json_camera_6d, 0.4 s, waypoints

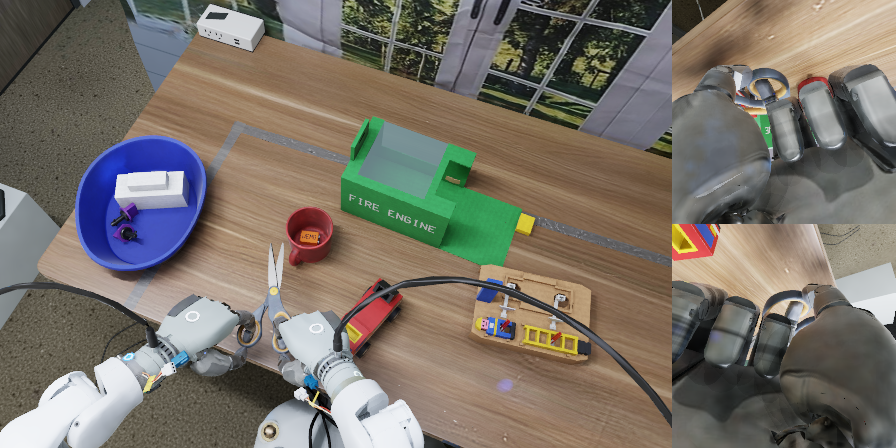R -89 208 936, -26 39 88, 3 92 -40, 5, tips -49 -155 229, -49 -167 230, -23 -142 136, -2 -144 133, 17 -151 126. L -145 200 943, 25 43 87, 16 -90 40, 4, tips -72 156 214, -73 170 216, -45 148 126, -24 150 123, -4 157 116. Camera 1034, 0 -46 -89
{"right": {"position": [-0.089, 0.208, 0.936], "rotation": [0.965, 0.082, 0.250, 0.026, 0.916, -0.401], "gripper": 0.005, "thumb": [-0.049, -0.155, 0.229], "index": [-0.049, -0.167, 0.230], "middle": [-0.023, -0.142, 0.136], "ring": [-0.002, -0.144, 0.133], "little": [0.017, -0.151, 0.126]}, "left": {"position": [-0.145, 0.200, 0.943], "rotation": [-0.956, -0.037, 0.292, 0.157, -0.904, 0.398], "gripper": 0.004, "thumb": [-0.072, 0.156, 0.214], "index": [-0.073, 0.170, 0.216], "middle": [-0.045, 0.148, 0.126], "ring": [-0.024, 0.150, 0.123], "little": [-0.004, 0.157, 0.116]}}

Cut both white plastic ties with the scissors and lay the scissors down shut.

{"right": {"position": [-0.120, 0.200, 0.987], "rotation": [0.970, 0.072, 0.231, 0.029, 0.914, -0.404], "gripper": 0.000, "thumb": [-0.049, -0.154, 0.229], "index": [-0.049, -0.166, 0.230], "middle": [-0.023, -0.142, 0.136], "ring": [-0.002, -0.144, 0.133], "little": [0.017, -0.151, 0.126]}, "left": {"position": [-0.172, 0.195, 0.990], "rotation": [-0.966, 0.029, 0.257, 0.077, -0.916, 0.394], "gripper": 0.000, "thumb": [-0.072, 0.156, 0.214], "index": [-0.073, 0.170, 0.216], "middle": [-0.045, 0.148, 0.126], "ring": [-0.024, 0.150, 0.123], "little": [-0.004, 0.157, 0.116]}}
